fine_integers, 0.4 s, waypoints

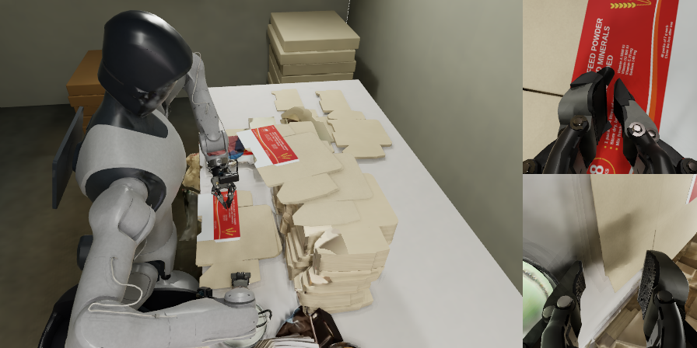R 273 -246 30, 4 76 -64, 4 64 76, 50. L 247 76 51, 13 -71 -70, -98 -18 -1, 0. Camera 254 -909 996, 9 77 -63, 99 -12 0
27310,-24624,2994,792,28295,13146,4997,24697,7577,5098,19232,-16106,8208,0

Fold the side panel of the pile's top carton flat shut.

27230,-22192,6048,792,28315,13127,5001,24697,7579,5097,19233,-16102,8222,0
